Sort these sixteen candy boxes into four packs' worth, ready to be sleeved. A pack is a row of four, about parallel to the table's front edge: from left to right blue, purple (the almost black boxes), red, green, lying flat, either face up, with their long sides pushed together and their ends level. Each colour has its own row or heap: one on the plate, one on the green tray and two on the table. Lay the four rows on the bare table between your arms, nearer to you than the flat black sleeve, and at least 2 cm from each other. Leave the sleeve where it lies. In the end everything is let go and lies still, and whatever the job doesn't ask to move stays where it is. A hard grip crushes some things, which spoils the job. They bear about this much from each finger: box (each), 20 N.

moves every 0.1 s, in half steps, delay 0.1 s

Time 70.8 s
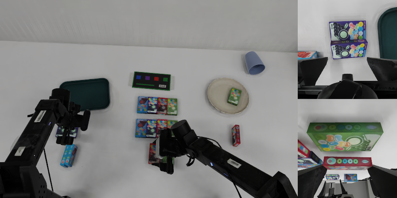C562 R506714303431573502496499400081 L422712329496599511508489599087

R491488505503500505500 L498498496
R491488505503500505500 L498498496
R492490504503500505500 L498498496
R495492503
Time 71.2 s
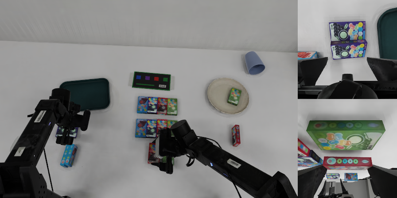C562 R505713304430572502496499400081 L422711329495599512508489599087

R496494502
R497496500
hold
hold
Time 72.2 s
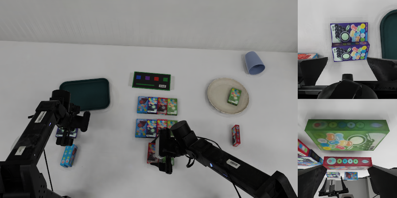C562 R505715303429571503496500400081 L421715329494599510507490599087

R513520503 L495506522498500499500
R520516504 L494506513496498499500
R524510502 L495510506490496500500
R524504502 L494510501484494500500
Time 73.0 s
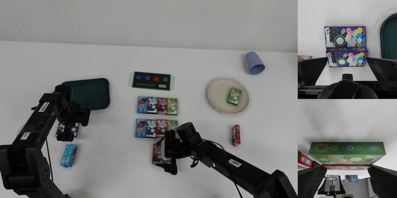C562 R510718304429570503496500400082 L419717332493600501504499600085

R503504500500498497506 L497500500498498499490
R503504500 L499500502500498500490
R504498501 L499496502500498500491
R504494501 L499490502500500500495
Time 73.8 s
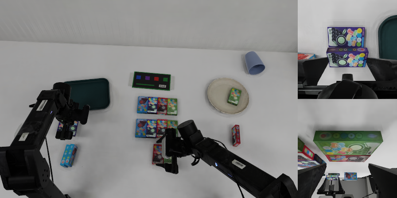C562 R511712304429570504495500400086 L420712331493600501503500600081

R562492545492536494490 L564486477498500490500
R563494546491538492490 L569492476499500489500
R563496546491540492490 L565494473499498489500
R564494549492542494491 L567494474499498489500
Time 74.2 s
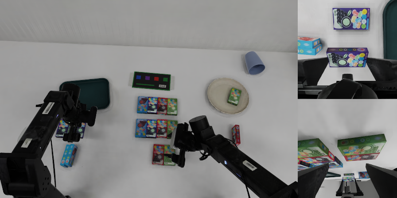C562 R522711313433573516472496404073 L432709327498600500504500600081

R564494549492542494494 L569496476500498487500
R564496549492542494500 L569496476500498487500
R564496549492542494500 L570496477500498487500
R564496549492542494500 L569498478500498487500
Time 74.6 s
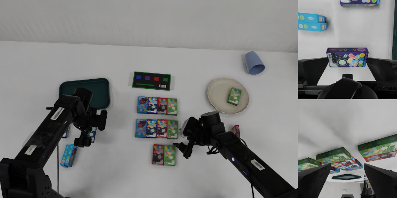C562 R535709323442576530446492416068 L446709322505600500504500600081

R566496548492544494500 L569500478500498487500
R566498548491544492500 L568498480502498488500
R566500548491542492500 L568498480502500488500
R565500547491542492500 L569500478500498487500
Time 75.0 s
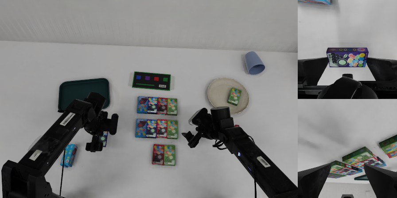C562 R545708331453579539428491431068 L457709318510600500504500600081

R566502546492544494500 L569502478500498487500
R568502547492544494500 L569500478500498487500
R569502548492544494500 L569500481500498487500
R568502547491542492500 L569502481500498487500
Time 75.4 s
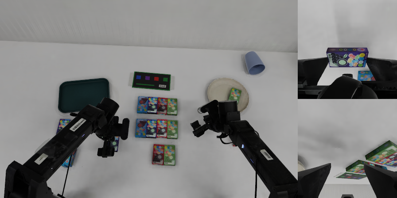C562 R557708340466582546412490453068 L469709314516599499504501600081

R569502545491542492500 L570504480500498487500
R569502545491544492500 L569506478500498487500
R570504544492544494500 L570508480500498487500
R569504542492544494500 L570508480500498487500
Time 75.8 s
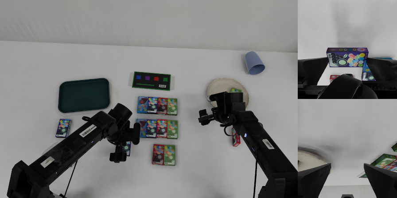C562 R568708349481585549403491477068 L481710309522598499504500600081

R570504544491544492500 L562508483500498487500
R570504544491544492500 L554506484500498487500
R571506542491544492500 L544506490500500487500
R571508539489544494500 L540506491500500487500
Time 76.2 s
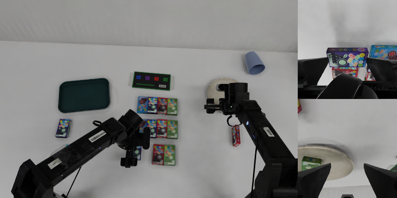C562 R580708358496588548400493503068 L490711306527596499504500600081

R573508541492540494500 L531506494499500489500
R571510539492536494500 L525504494499500489500
R566508536492530494500 L521504496499500492500
R546508519494520495500 L517502498501500493500
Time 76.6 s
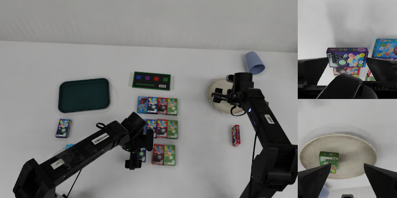C562 R591709366507589544403495525068 L494712305532595499504500600081

R540510514494516495500 L514500498501500493500
R537510517495514496500 L511500499499500494500
R539510516497514495500 L511498499499502494500
R534510512495512493500 L511500499501502493500
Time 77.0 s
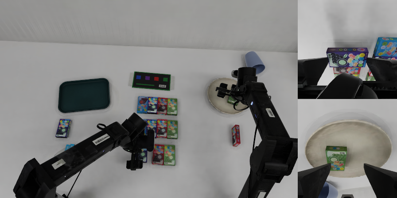C562 R597710370510590542405496532068 L495713304533594498503501600081

R528508510497510495500 L511500499501502493500
R525508507497508495500 L511498499
R526508506497508495500 L510496500
R525508507497508495500 L510498500
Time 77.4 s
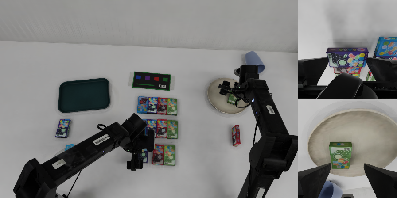C562 R600710372513590541406497535068 L495713304534594498503501600081

R525510507495508496500 L510498500
R522508505497508495500 L510498500
R518508499497506495500 L506498499
R514506498497506495500
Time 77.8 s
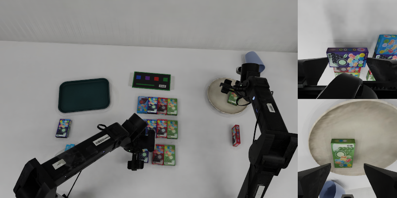C562 R602710374514590540407498537068 L496713304536593498504500600081

R513506497498504496500
R511508496498504496500
R511508496
R511502499
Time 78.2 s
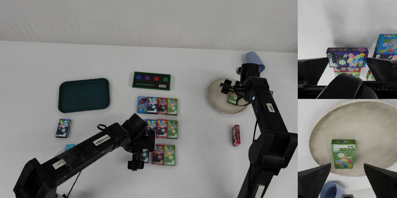C562 R602711373515591540408498538068 L497713304536593498504500600081

R510502500
R506502499
hold
hold
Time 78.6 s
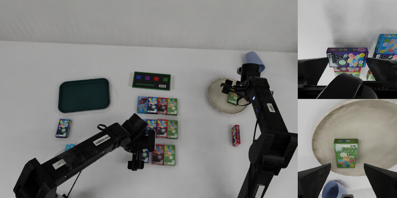C562 R603711373516590540408499539068 L497713304536593498504500600081

hold
R500516500 L502512501
R500530500 L503522500
R501532498 L504528501
R502524501 L507526501
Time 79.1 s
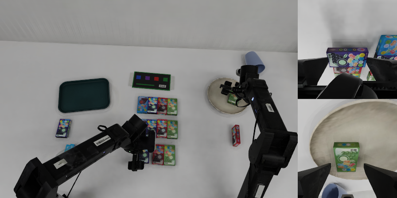C562 R603715373516591539408500539068 L497716304536593498504500600081

R500512503 L513520500
R500510500 L517516501
R500508500497498500495 L522512502
R500504500497500500495 L523506503
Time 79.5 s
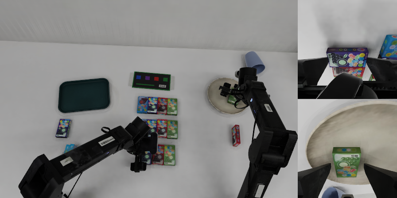C562 R603717373516591539408500539066 L500719303536593497505501600081

R498500499500500500490 L519500505
R500500497500500500490 L511500506
R498500499500498500490 L505502507503498500514
R497498497499498502490 L502502507503498500507
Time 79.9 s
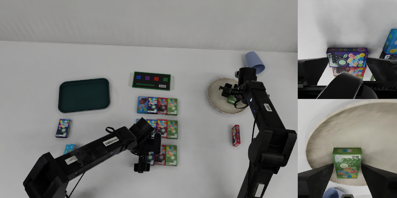C562 R604718373517591539408500540053 L503719303537593497504501600082

R497492497499498502490 L499502507502498501505
R497488497499498502490 L497504503
R498470499500500500490 L497498503
R500456497501500498491 L497492503
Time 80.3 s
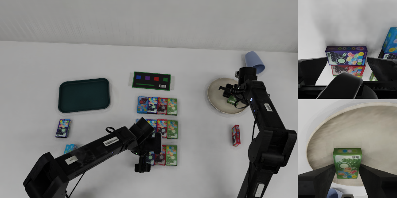C562 R603716373516591538408500539045 L503719304537593498504501600087

R482460475503498500495 L497476503
R462472454501494498495 L497462503
R450484447501492498495 L476462501504500508500
R449488451503494500505 L450470498505500517500
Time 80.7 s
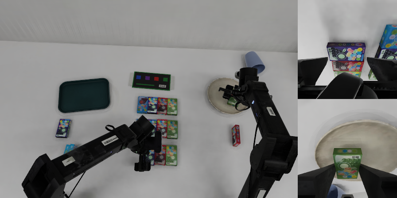C562 R597711365514592538407500536045 L502713304536593498503500600087

R455488451504494498500 L433480497505500522500
R455488451504494498500 L432484499506500525500
R453488450504494498500 L432486499506500525500
R453490450504494498500 L430486498504500527500
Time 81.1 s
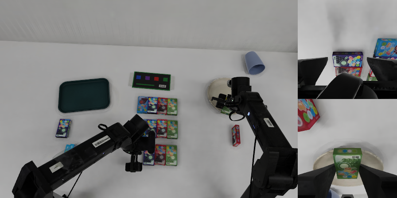C562 R588710354512592538405500532045 L490710303522597501503498600087

R453490450504494498500 L427486498507500526500
R455490451503496500500 L427486498507502526500
R453492450503496500500 L427488498504502527500
R455492448504494498500 L427492495503500528500
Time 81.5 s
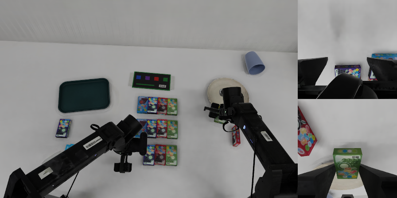C562 R578710343510592539404499527045 L478707303508600506503494600087

R455494448504494498500 L425494494503500528500
R456492449504494498500 L424492493504502527500
R455492448503496500500 L425492494504502527500
R456494446501496498500 L427492492504502527500
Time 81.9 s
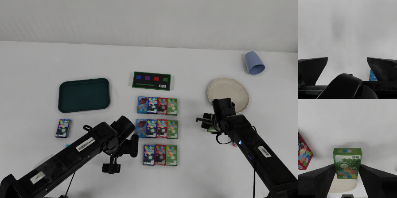C562 R569709333508591540402499522045 L465706302492599509504492600087

R456496444501496498500 L425494494503500528500
R456498444501496498500 L425492494503500528500
R457496445501496498500 L425494494505502529500
R457496445501496498500 L425494494503502528500
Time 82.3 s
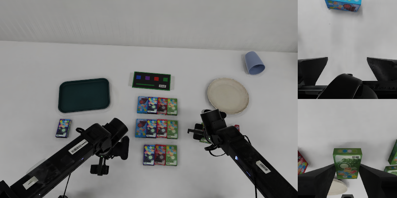C562 R559709322506591540402499517045 L453705301477597511504489599087

R458498443501496498500 L425494494503502528500
R458498443503496500500 L425494494504500527500
R458498443503496500500 L427494492504502527500
R458498443503496497500 L427494492503502528500
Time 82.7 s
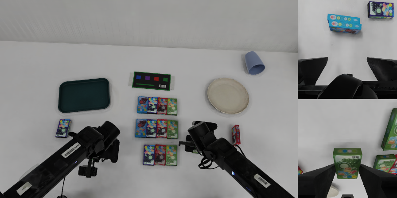C562 R550709311504591540401499512045 L440704301462592514506487599087

R458500443503498497500 L435496494503502528500
R460500445501498498500 L441496496503502528500
R460500445 L454496496503500525500
R460500445503500500500 L466496498504500521500
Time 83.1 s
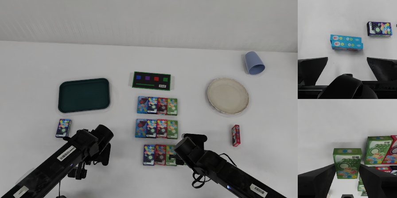C562 R540710299502592540400499508045 L430704300449584516508486599087

R463500444504500498500 L471498497504500521500
R463502444503498497500 L476498498504500521500
R461502446 L478498498504500521500
R464500453503500500500 L481496498503500518500
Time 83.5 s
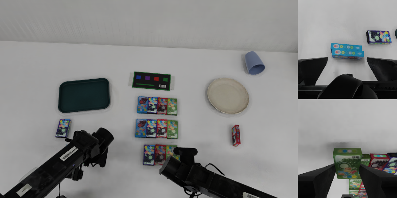C562 R531711288501592540400500504045 L426705300440578518510485598087

R479498472 L486496499503500513500
R484500479 L487496497501500511500
R484500479 L488496496500500510500
R483500476504500498500 L490496497500500510500
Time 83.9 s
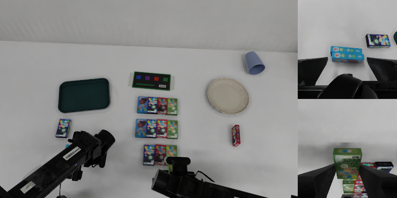C562 R525712281501592539400499504045 L425705300436574519510484598087

R488498483 L490496497500500510500
R492496488 L490496497500502510500
R493496492 L490496497498502509500
R495496493 L490496497498500509500
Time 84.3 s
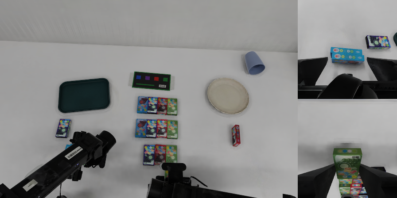C562 R523713278501592540400499504045 L425705300434573519511483598087

R495498493 L490496497499500507500
R495498493504498498500 L491494495499500507500
R497496495 L491494495499502507500
R500494500 L493494497499502507500
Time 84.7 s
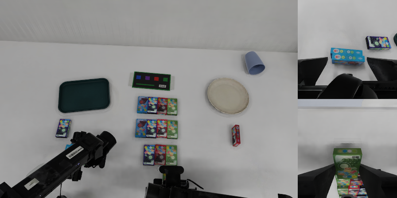C562 R521713276500592540400499503045 L424705300433571519511483598087

R503494503 L493494497499502507500
R505496504 L494496498
R505496504 L496498499
R505496504
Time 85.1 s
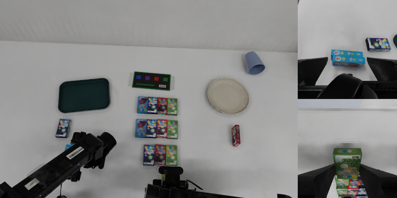C562 R520713275500592540400499503045 L423704299431570520512484598087

R505496504
R503496503
R502498501
hold
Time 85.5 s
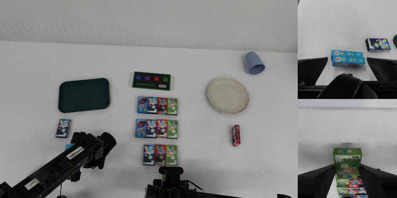C562 R521713276501591541400500503045 L423704299431569520512484598087

hold
R502510501 L497512503
R499522502 L496524505
R499528502 L500520516
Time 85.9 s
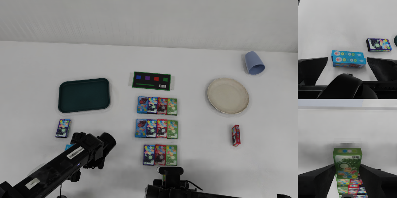C562 R521714276501591541400500503045 L423706299430569519511485598087

R499526502 L506510525
R499520502 L505506522501500498500
R499516502 L505508517
R500510503500500500514 L504518508496500499500
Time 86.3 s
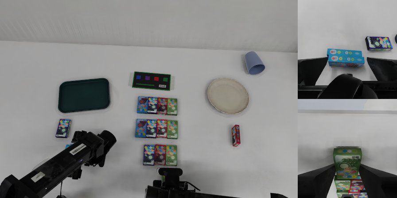C562 R521718276501591541400500503045 L423708302430569518511485598087

R500506503500500500514 L503526505491500498500
R500504503500500500509 L503532503486500499500
R502504501 L503538500481500498500
R502498501 L504530498483500499500
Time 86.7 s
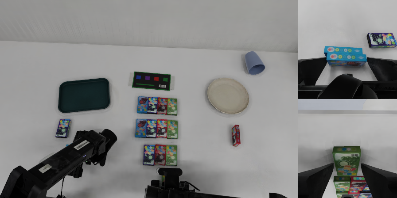C562 R521718276501591541400499503057 L422714302429569512511494599087

R502492501 L506522499487500497500
R502476501 L504512501493498497495
R503462500 L506506502498498496495
R526464513495492493531 L506502502500500497490
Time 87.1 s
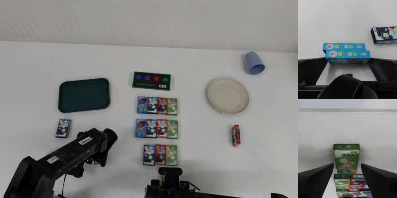C562 R520715276500591542400499503057 L422716302429570508511500599083

R548474526489484486531 L506502502500500497490
R559482532481476479518 L509496502500500497491
R559486529478470477500 L512492502500500497495
R557486528476468478500 L517480495498500486495
